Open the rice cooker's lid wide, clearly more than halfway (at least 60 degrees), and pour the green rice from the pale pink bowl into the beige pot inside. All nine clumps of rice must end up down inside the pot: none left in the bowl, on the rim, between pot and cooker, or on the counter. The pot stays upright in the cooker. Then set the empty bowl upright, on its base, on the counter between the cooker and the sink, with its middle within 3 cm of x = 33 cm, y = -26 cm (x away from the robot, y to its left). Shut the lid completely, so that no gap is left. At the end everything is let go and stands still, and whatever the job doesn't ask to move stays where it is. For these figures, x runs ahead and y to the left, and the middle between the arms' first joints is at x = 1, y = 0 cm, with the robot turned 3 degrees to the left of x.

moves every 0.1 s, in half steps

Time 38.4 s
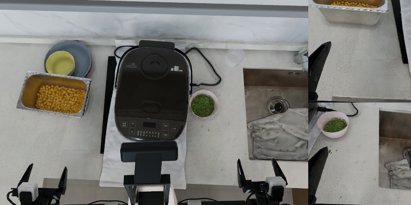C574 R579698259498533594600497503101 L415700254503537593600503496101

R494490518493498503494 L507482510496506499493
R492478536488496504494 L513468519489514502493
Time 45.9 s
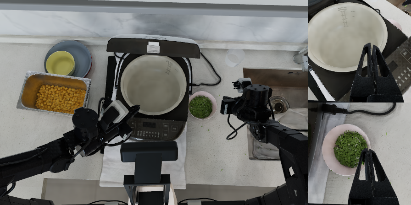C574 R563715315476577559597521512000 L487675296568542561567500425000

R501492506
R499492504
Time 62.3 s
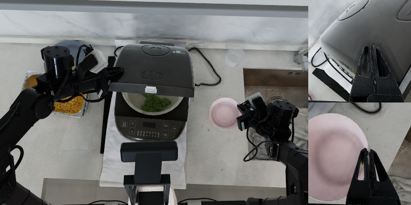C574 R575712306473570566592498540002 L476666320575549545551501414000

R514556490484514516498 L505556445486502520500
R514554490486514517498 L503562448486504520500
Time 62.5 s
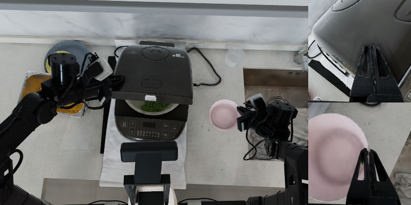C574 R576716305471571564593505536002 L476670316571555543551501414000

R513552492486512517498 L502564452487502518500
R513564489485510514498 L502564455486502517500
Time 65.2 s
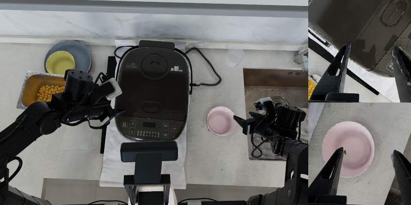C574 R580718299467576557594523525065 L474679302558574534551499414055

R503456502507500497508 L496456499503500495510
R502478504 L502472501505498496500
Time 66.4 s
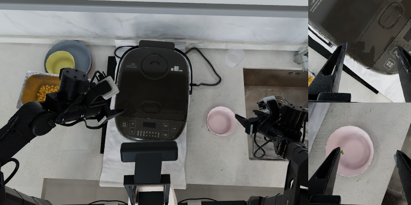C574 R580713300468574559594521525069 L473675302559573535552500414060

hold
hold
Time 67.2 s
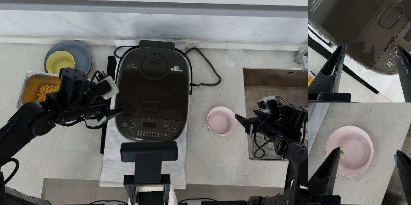C574 R580713300468574559594521525069 L473675302559573535552500414060

done
